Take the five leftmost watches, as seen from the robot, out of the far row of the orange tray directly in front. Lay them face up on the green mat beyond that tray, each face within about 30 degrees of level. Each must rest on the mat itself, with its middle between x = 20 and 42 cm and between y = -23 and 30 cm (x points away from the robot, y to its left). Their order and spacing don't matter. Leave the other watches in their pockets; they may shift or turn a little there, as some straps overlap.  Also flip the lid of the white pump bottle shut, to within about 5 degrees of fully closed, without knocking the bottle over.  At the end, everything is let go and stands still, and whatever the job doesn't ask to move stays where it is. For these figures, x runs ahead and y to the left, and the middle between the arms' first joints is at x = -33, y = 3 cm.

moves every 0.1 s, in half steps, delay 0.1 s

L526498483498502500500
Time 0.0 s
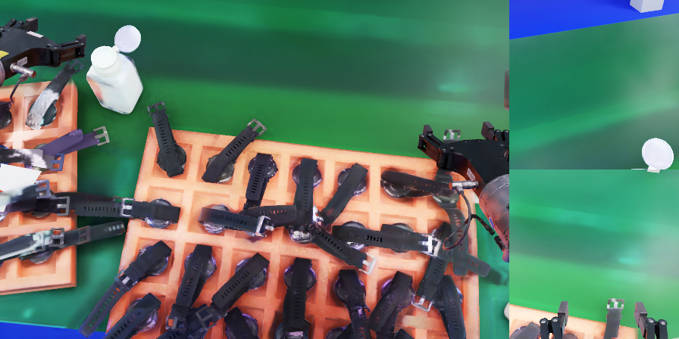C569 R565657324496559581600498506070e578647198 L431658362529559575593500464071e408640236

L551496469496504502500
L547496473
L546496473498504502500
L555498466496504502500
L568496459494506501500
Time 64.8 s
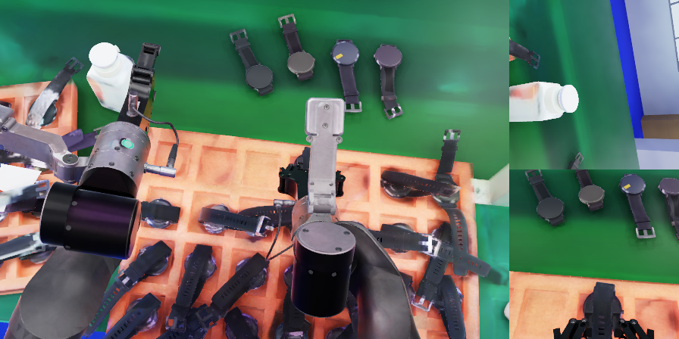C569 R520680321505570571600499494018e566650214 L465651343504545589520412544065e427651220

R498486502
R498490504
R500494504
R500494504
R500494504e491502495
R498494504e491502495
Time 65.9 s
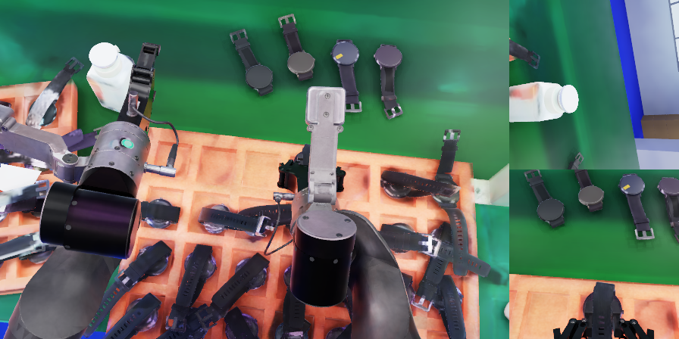C569 R519678321505572569600499494018e563651215 L465651343504545589520412544065e427651220

R501500506
R501500514
R501500512
R501498512
R499500514
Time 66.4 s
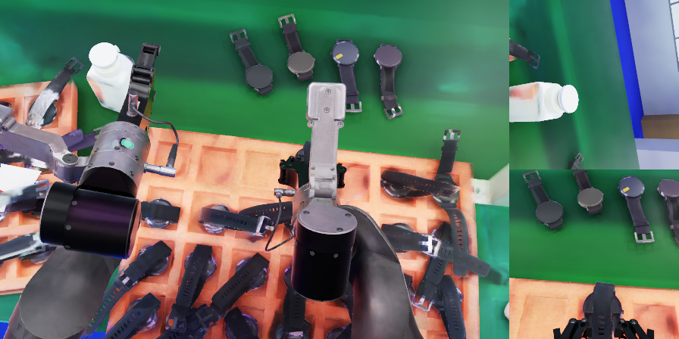C569 R520678323505572569600499494018e562651216 L465651343504545589520412544065e427651220

R499498514
R499498514
R500500516
R501500514
R501498508
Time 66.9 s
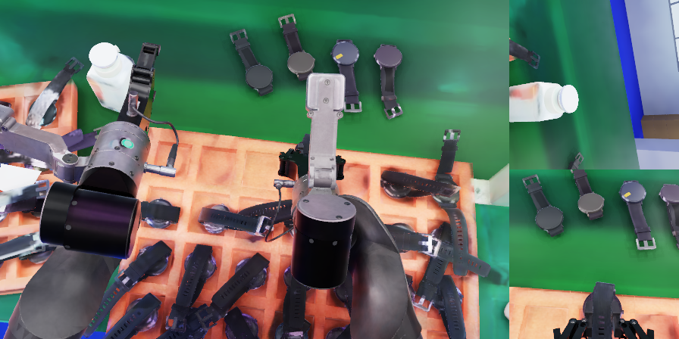C569 R520678326505572569600499494018e562650218 L465651343504545589520412544065e427651220

R500498504
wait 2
R501502510504500500490
R500502518508500499490
R502504522510500499490
R502502522508500499490
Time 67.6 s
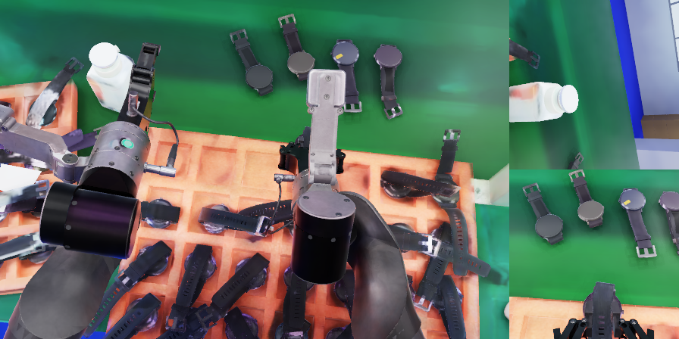C569 R520678329505569572600500494018e563650220 L465651343504545589520412544065e427651220

R504502522
R502500522
R502500518
R501498510
R501498510
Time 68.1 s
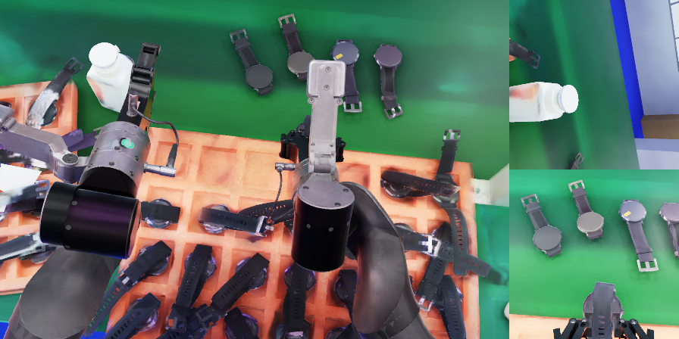C569 R520679334505567574600499494018e564649223 L465651343504545589520412544065e427651220

R499500514
R500500516
R502498516
R501498510e509496513
R500498504e511496509
